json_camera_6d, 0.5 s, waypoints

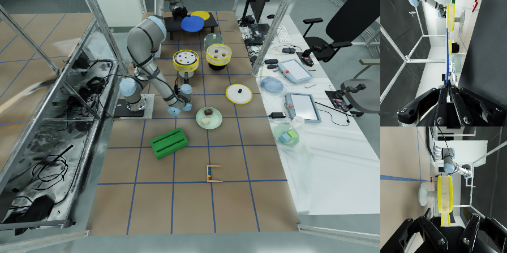R -30 -407 1224, -2 -87 49, -1 -49 -87, 88. L -12 -1161 1593, 66 65 -39, 2 50 86, 6. Camera 998, -1 -49 -87
{"right": {"position": [-0.030, -0.407, 1.224], "rotation": [-1.000, 0.020, 0.003, -0.013, -0.487, -0.873], "gripper": 0.088}, "left": {"position": [-0.012, -1.161, 1.593], "rotation": [-0.755, 0.572, -0.321, 0.015, 0.504, 0.864], "gripper": 0.006}}

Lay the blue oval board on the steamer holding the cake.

{"right": {"position": [-0.030, -0.407, 1.224], "rotation": [-1.000, 0.020, 0.003, -0.013, -0.487, -0.873], "gripper": 0.088}, "left": {"position": [0.005, -1.141, 1.581], "rotation": [-0.783, 0.542, -0.306, 0.013, 0.506, 0.862], "gripper": 0.000}}
